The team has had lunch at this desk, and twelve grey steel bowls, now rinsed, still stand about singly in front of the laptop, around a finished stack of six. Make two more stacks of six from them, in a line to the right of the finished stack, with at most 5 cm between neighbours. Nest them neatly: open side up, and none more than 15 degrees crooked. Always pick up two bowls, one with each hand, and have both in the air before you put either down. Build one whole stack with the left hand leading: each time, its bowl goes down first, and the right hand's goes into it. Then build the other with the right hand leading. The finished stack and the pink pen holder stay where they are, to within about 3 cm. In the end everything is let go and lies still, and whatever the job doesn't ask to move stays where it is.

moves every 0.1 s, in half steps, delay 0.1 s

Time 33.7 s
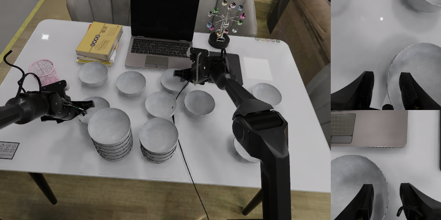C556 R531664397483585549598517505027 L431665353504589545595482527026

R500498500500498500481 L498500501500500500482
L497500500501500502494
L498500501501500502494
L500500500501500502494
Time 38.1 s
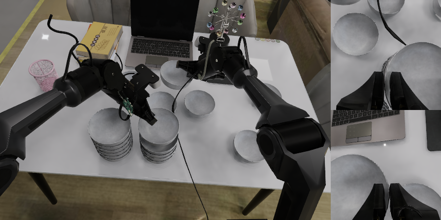C556 R530641382479584550597526497006 L494637338545588515556485419007

L505526486493506500494
L501522489493502500494
L501518489493500500494
L503516490492500499494
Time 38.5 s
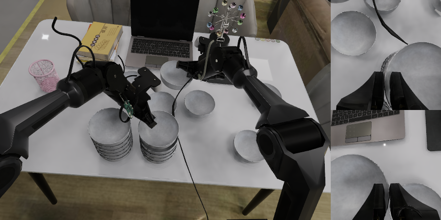C556 R530641382479584550597525497006 L494638337544589513553486416007

L503516490492498499494
L503516490492498499494
L501514492493498500494
L500510493
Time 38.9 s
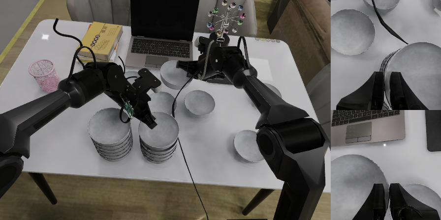C556 R530641382479584550597525498006 L494639337544589512553485417007

L501504494
L500502497
hold
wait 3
L500498500500500500528
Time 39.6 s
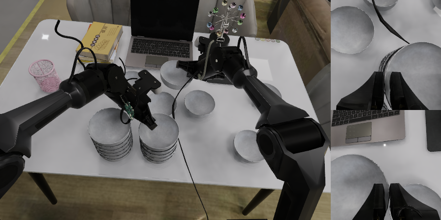C556 R530641382479584550597525498006 L494640336544589511554484417007

L500498500502500499528
R496492488 L495488504503494498520
R492484476500496500496 L490476507505488494500
R479460440500492500496 L474456522513472490500
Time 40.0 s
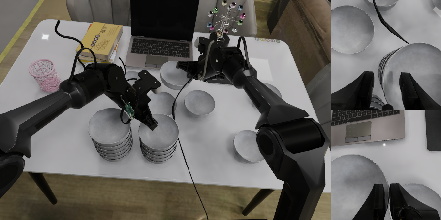C556 R530641381480584550597525498006 L494640336544589511555483418034

R469436410500486500496 L459438539520460487500
R459420380503480500496 L428434568530446487500
R450418359503476500496 L401438591538438491500
R449436348501472502496 L377448609544434494500
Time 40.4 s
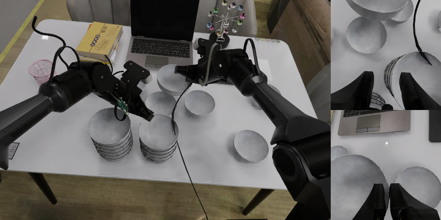C556 R525629364475583550597524507006 L486631342545583532573486433034

R451454344500472503496 L367450620548434496500
R456486360497472500496 L371454614549442498500
R460510379494474499496 L380454607547450499500
R469534413494476495496 L409460582540466500500
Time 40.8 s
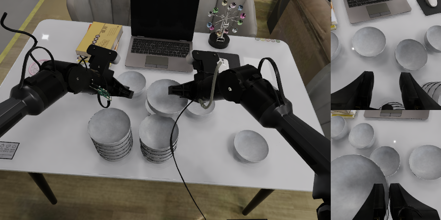C556 R518622341468582547594523524006 L466626359530574560592495461034

R474550440495480494496 L436464562533478500500
R480552465497484492496 L463468541525490503500
R484552479495488491496 L481472527521496504500
R489544489497490492496 L487474523516500505500
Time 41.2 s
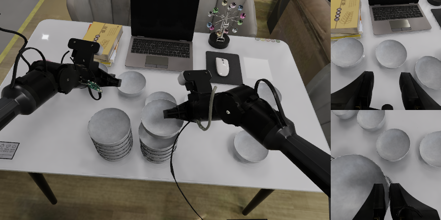C556 R515627332466584543592521532006 L459625364524569568595496470034

R492540493497492492496 L490476520516500505500
R494538495497494492496 L490476520516500505500
R495534496495494494496 L492476519516502505500
R496530498495496494496 L492478516514502505500
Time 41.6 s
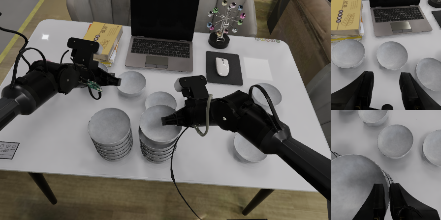C556 R514630331466584543591518536006 L459624365524568570595497470034

R497526500494498495496 L496484511510502503500
R496526501495500496496 L496490505
R496526501493500498496 L500494503
R496526501493500498496
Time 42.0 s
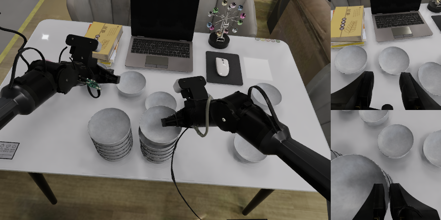C556 R514630331467584543591517537006 L458622366523564573595499470034

R497522500493500498496
R499514498
R499506498
hold
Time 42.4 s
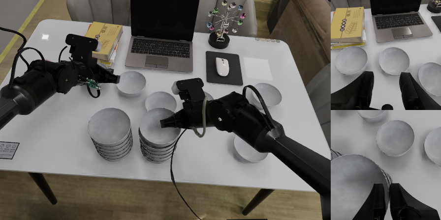C556 R514633331468585541591517537006 L458622367524564573595500470034

hold
hold
R500498500500500500530 L505508504496504505500
R501496502500502500530 L509516505495508509500
R504488505499506506521 L525538513487522523500
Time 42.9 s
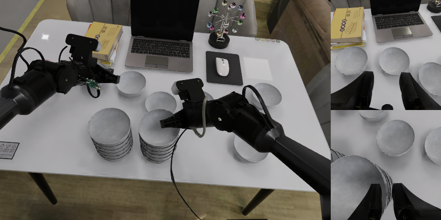C556 R514633331468586541591517537031 L458622367523564573595501468034

R508480507497512510500 L539560521477534533500
R520470520495524516500 L557582525470552543500
R530462530494532522500 L567594524467562546500
R552478548491538517500 L574600521469570544500
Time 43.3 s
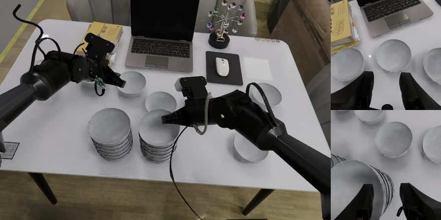C556 R516631334466584542593523528034 L465633372524577559582516445034

R569496560490540510500 L575600518469574542500
R590532577484538499500 L570588512473572534500
R604562589481538492500 L563578507475568527500
R613580595480534487500 L549552498481550517500
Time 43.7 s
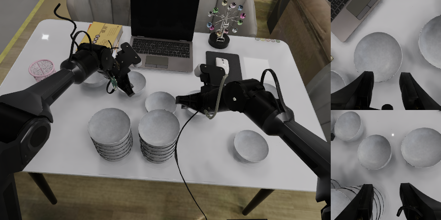C556 R527633344472586543596527509034 L474648378524588540553522418034

R619584595482532486500 L537532489485536509500
R613576587485528487500 L524508482488520501500
R607566580489524489500 L517494479490510497500
R581542556493518490500 L513486477492504496500
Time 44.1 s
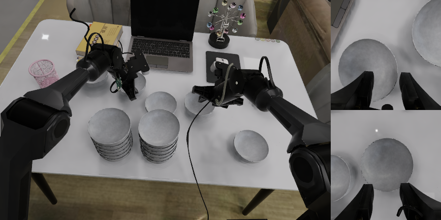C556 R546650362486592537597520487034 L478656380525592531534522409034

R558524536495512494500 L511486479492502496500
R532502516499506496500 L511486479490502497500
R518490504 L511486479492500496500
R512484499 L509488483492500496500
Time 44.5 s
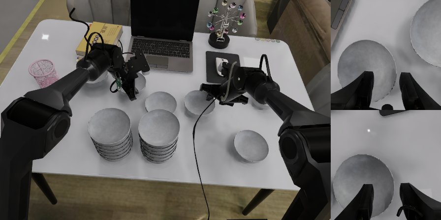C556 R552655366489593536597518482034 L479655379525592529533520408034

R509482498 L506490488
R509482498 L502490493
R509484498 L500492497
R506486498 L500494500
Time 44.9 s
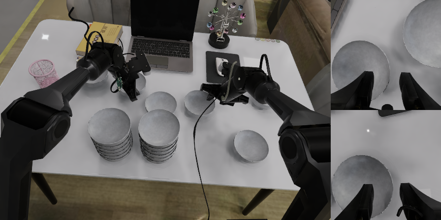C556 R553655367490593536597517482034 L479655377526593527533517407034

R503486498
R502490499
R500496500
hold
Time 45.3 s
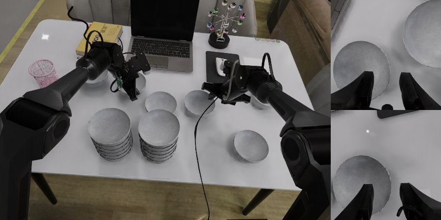C556 R553653366490593536597517482034 L480654377527592527534518408034

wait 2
R500510500 L501510502
R500518500 L501518502
R501540502 L504540505
R500562503 L506562505
R500566500 L505566504
R499560498 L503562500
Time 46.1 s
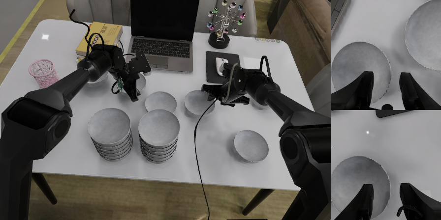C556 R553657367491592537597517482034 L480657378527592528535518408034

R499538498 L502542499
R497524500 L500526500
R497518500 L500520500
R497516500 L499518498
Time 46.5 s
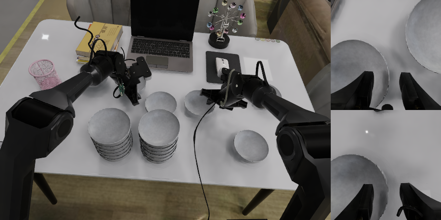C556 R554661367491592537597517482034 L480662378527592528535517408034

R498516497 L499518498
R498516497 L499518498
R498514497 L499516498
R497510500 L500510497
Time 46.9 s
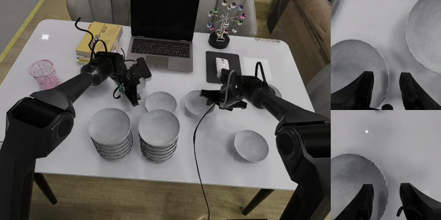C556 R554663366491593537597517482034 L480663378527592528535518408034

R497504500 L502504499
hold
hold
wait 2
R500500500500500500466 L498500501501498502466
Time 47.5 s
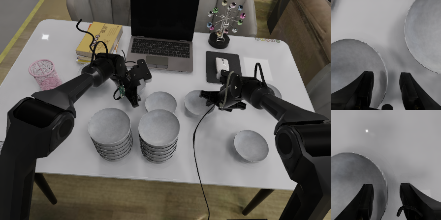C556 R553664366491593536597517482034 L480664377527592527534517408034

R500500500500500500467 L498500501500498500466
R500500500500500500481 L500500500500498500481
L497500500500498500494
L498500501500498500494
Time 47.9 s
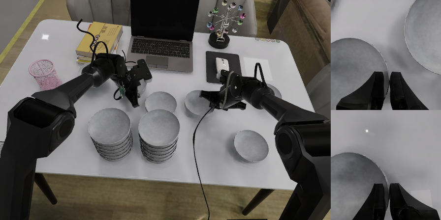C556 R553664366491593537597517482005 L481664377527592528534518408007

L498500501500500500494
R500488493501502502496 L503486498
R499474486502506506496 L510472493502498499494
R497450460506512511496 L526440485503494498494
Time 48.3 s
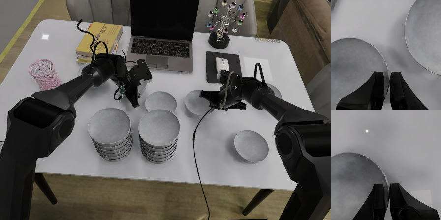C556 R553664366490593536597517482005 L481664377527592528535517408007

R495426444509516515496 L540410477505492496494
R494432446510514513496 L540410477504494495494
R495450458509510508496 L533420484505496494494
R499472478505508504496 L517448492505498496494
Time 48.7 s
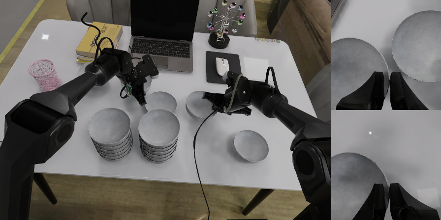C556 R553654356487591540594523477005 L487654373528592529539517409007

R497486492502504503496 L504468499
R497492502 L500478503
R497494502 L499478506
R498494504 L501480504
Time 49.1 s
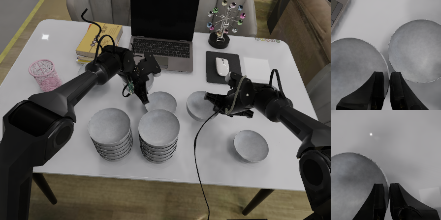C556 R553653355487591540594524475005 L488652373528592529540516410007

R500494503 L501478504
R498494501 L501482504
R500494503 L500486503
R500496503 L501492502
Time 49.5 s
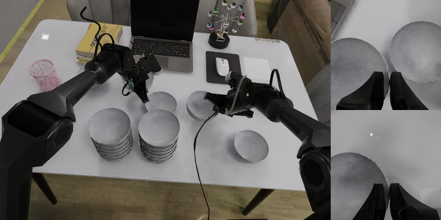C556 R552653355487590541594524475005 L488650373528591530540518410007

hold
hold
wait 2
R499494486 L505494496
R497492470 L510486493499498498494
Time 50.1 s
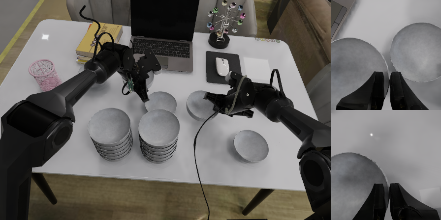C556 R552652355487590541594525475005 L488649373528591531540518410007

R490494425499498498496 L528468481498496494494
R483500387499496498496 L542454470498494491494
R485516373 L565446450497498490494
R486528374497496500496 L580444436497500490494
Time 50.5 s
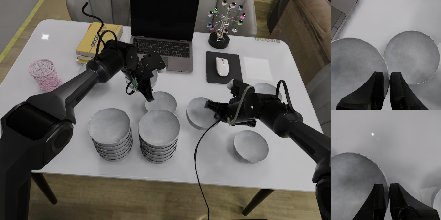C556 R550650342486590542594526476005 L493644370530590530542516411007

R492544405495494496496 L578456435498504494494
R498556428494492492496 L572470440500506497494
R499558456493490490496 L548484458
R502558470493488488496 L532494473500504500494
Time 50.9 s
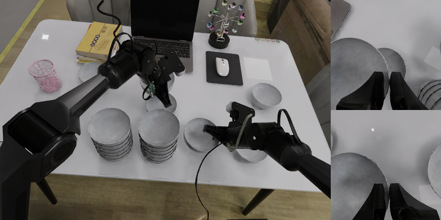C556 R549654326485590540595525479005 L506637359534589529540514409007

R504552482493488488496 L514500489
R503550485491488489496
R505546486490490490496
R505542486490492490496
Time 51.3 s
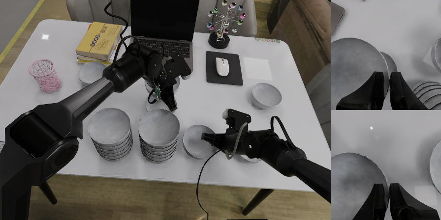C556 R548658324486591540596522484005 L509636357534590528538514409007

R506536488491492492496
R506532488491494492496
R504530489491496495496
R504530489491496495496
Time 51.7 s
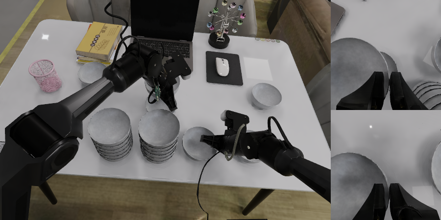C556 R548660324487591539597520486005 L509636357534590529538514409007

R504528489491498495496
R504528489491498495496
R505522491494498495496
R502514493
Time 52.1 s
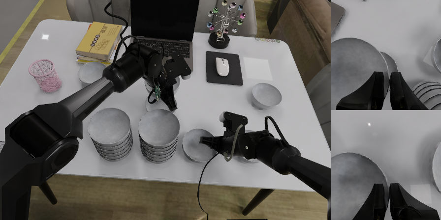C556 R549662323488592537597518486005 L509636357534590529538514409007

R502506496
hold
hold
hold
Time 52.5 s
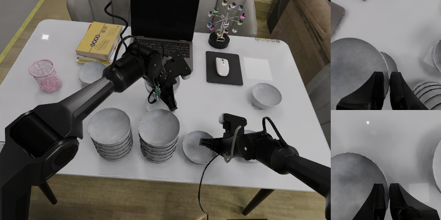C556 R549663323489593536598517486005 L509636357534590529538514409007

R500498500500500500530
R501498502500500500530
R508484507502506503521 L510498490501502502494
R513470513506510505500 L521496479503504500494
R534452532510520507500 L553498447505514504494
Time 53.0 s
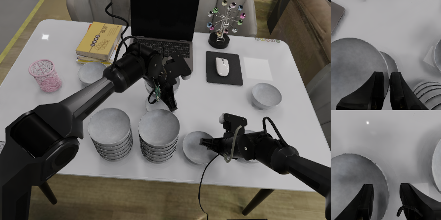C556 R550663323489593536598517486034 L509637357534590529538515409007

R551436547512528509500 L579500419506522505494
R586442570508536504500 L596510386509530508494
R610454584504538499500 L601520369512536509494
R633472597500536497500 L590530361509534508494
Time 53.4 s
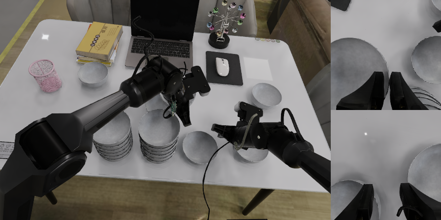C556 R559655332494590543594520472034 L522638344534590528526519405007

R644486601499534496500 L577538360509530508494
R651490601501530494500 L553544381502518506494
R652490603504526492500 L536548402499510506494
R654486601507522492500 L520548431495502504494
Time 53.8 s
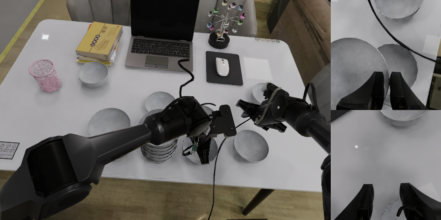C556 R583654349504590543586518452034 L535645321535591524509522403007

R654482601510520490500 L509550453495498504494
R645478593513516490500 L504546472495496504494
R634472586514514489500 L500548480495496504494
R602468563514508489500 L496544485496496505494
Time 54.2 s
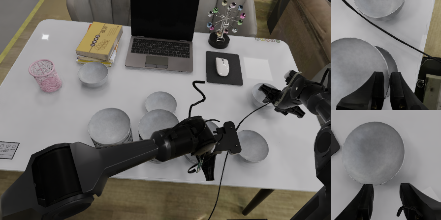C556 R607657366513589544580517442034 L538651313535591522511519402007

R573462545514504492500 L496540488496496505494
R538460524511500494500 L494530489496498505494
R520456513509500495500 L494526492
R508454507508500497500 L494518492
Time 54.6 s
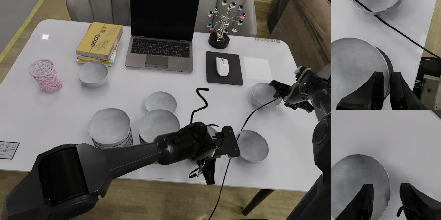C556 R618659373517587546579516440034 L538655312534592521513517402007

R505452506509500495500 L492516493
R505452506510500497500 L492514493
R505452506510500497500 L492514493
R505454506509500495500 L492512493
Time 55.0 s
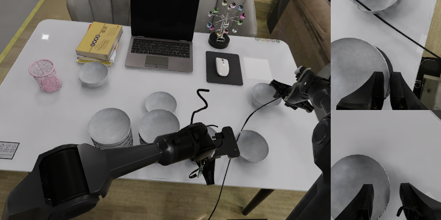C556 R618658373517587546579516441034 L538656312534592521514517402007

R505462506508500497500 L492512493
R502478503 L494510495
R500492500 L496506498
L497504500
